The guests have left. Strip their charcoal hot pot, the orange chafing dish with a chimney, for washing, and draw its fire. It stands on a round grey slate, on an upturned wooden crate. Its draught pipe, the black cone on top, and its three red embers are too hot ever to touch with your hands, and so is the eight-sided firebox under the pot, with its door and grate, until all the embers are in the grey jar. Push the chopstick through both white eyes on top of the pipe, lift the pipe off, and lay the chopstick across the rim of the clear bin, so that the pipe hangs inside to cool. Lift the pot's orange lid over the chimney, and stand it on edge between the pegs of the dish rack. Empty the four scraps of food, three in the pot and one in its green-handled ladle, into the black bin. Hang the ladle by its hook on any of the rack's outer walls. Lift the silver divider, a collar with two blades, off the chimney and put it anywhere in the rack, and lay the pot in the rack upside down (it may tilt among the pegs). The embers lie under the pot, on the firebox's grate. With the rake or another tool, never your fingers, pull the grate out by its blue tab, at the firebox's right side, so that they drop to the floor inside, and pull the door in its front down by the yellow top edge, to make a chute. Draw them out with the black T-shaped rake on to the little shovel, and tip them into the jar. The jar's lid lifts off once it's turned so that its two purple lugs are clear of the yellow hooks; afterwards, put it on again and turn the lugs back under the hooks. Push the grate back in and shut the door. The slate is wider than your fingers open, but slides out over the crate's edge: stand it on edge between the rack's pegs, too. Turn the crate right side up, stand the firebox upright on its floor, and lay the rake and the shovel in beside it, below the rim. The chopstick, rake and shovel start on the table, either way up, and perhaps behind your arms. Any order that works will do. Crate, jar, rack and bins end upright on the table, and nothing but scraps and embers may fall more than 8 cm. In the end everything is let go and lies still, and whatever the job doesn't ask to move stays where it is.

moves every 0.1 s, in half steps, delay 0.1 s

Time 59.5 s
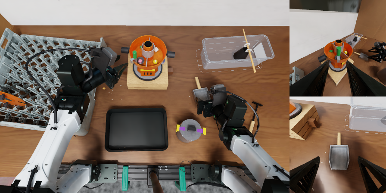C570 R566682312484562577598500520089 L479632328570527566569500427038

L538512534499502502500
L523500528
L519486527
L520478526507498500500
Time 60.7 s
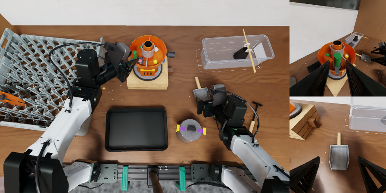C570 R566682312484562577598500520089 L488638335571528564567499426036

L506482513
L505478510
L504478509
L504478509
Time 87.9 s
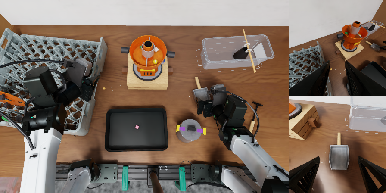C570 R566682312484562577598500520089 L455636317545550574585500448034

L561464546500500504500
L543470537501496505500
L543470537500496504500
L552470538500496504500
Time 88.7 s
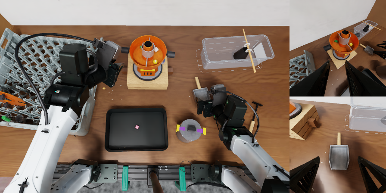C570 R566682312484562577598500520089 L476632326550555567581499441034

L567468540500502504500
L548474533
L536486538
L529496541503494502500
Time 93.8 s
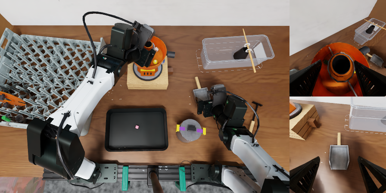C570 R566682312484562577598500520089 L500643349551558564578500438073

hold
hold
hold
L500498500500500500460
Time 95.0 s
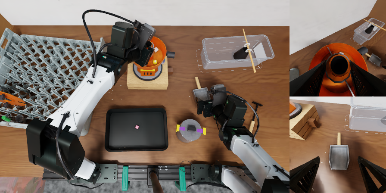C570 R566682312484562577598500520089 L500641348550560562578499438051

L499406502505500499490
L492384502
L484372504
L458410496507498497490
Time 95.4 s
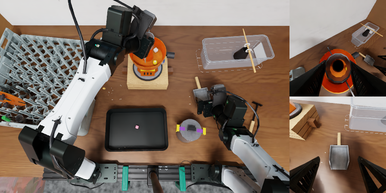C570 R566682312484562577598500520089 L500626347550561562579498438051

L437456488508496498490
L412496475503492499490
L431496471
L434492465507498497490
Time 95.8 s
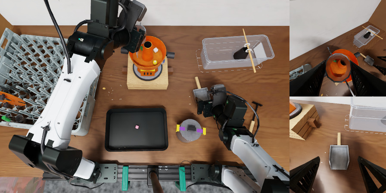C570 R566682312484562577598500520089 L491620347547560564581499442051

L433500464507498497490
L418514462504494498490
L439508470
L441508469504498500490
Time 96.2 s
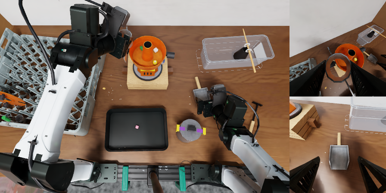C570 R566682312484562577598500520089 L479622343544560567584498446051

L436510466505498499490
L420516462505496499490
L441508469
L446508470505498499490
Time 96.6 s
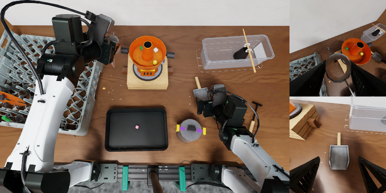C570 R566682312484562577598500520089 L468625340540560569587498451051

L441512467505498499490
L425518462503496499490
L444510469
L449510469504500500490
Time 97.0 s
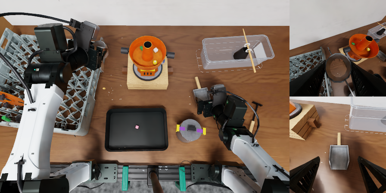C570 R566682312484562577598500520089 L457628337536560571590498456051

L444516464505500499490
L428520461505496499490
L449512469
L453510469506500501490
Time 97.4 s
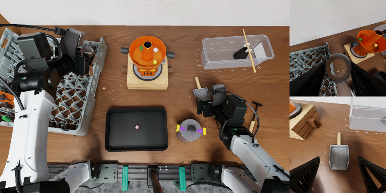C570 R566682312484562577598500520089 L445631334533560573592498461051

L447514468507500500490
L431518463507496500490
L453512469
L456516472503502499490
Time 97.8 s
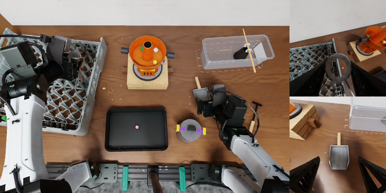C570 R566682312484562577598500520089 L434634330528560575594498466051

L450520470503502499490
L435532468499498497490
L452536471
L454540472499502495490
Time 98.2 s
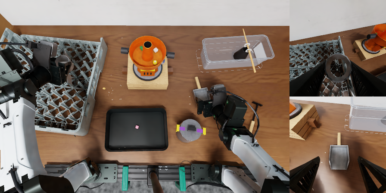C570 R566682312484562577598500520089 L423635327524559577595500470051

L447542468499500495490
L436542464499496495490
L456534472
L455528473500502496490
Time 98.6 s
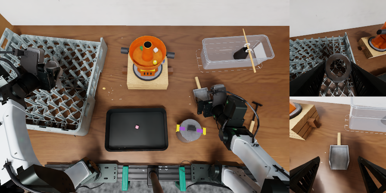C570 R566682312484562577598500520089 L412639324520559578597499475051

L448524474502500497490
L430518472505498499490
L451506480507500500490
L472516488507504500490
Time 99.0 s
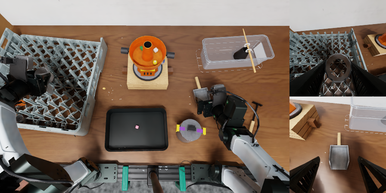C570 R566682312484562577598500520089 L401644320517560578598498480051

L486526492507506500490
L489538491507504500490
L495550485503502495490
L500550484500504493490
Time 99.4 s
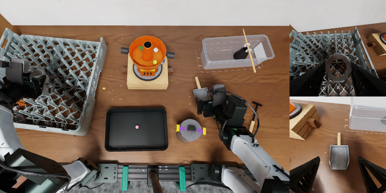C570 R566682312484562577598500520089 L397647320516559579598501480051

L501540487501504494490
L502534489503504495490
L503530488503502495490
L505526487501502494490
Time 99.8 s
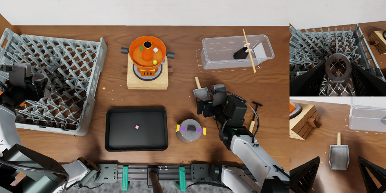C570 R566682312484562577598500520089 L396652319516559579598500480051

L504512493
L503502499502502497490
hold
hold
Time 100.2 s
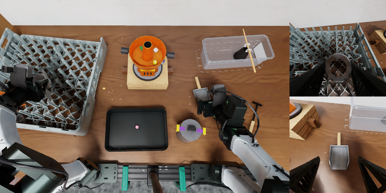C570 R566682312484562577598500520089 L395653319516559579598500481051

hold
hold
hold
hold
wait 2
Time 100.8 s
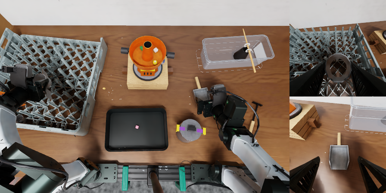C570 R566682312484562577598500520089 L396653319517559579598499480051

hold
hold
hold
hold
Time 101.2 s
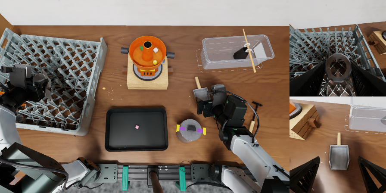C570 R566682312484562577598500520089 L396653319517558580598499480051

L499530497
L499558495
L503582490
L506586490494502494490
L505568491495502497490
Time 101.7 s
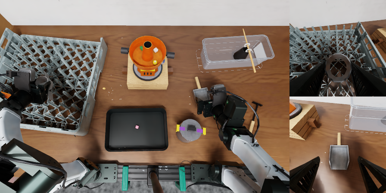C570 R566682312484562577598500520089 L395660319516557581598501480051

L504554493
L504544493
L504540493
L506536494
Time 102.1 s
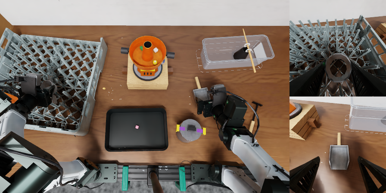C570 R566682312484562577598500520089 L395668318516557580598501480051

L505528496
L505526496
L505526496
L505528496
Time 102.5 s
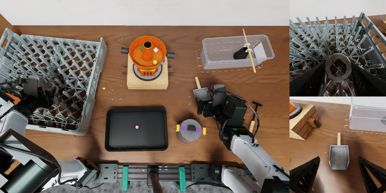C570 R566682312484562577598500520089 L395671318516557580598501480051

L506530494
L506526494
L506520494
L505514496
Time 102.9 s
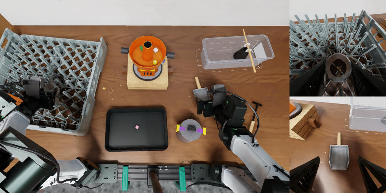C570 R566682312484562577598500520089 L395673318517557580598500479051

L505512496
L505512496
L504510498
L503506499
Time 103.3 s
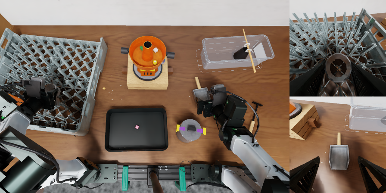C570 R566682312484562577598500520089 L395674318517558580598500479051

hold
hold
hold
L500500500500502500514
L500500500500502500514
